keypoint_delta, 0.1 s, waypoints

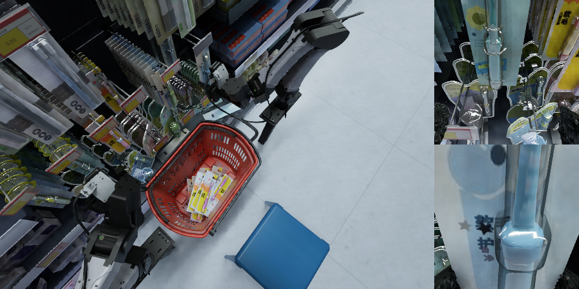R -44 678 534, -74 18 64, 65 -5 76, 60. L -333 634 128, -68 42 60, 67 0 75, 83. Camera 1239, 0 93 36, 100 0 0

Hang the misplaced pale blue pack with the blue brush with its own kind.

R490498502526497531474503469 L500501500504499503497497498
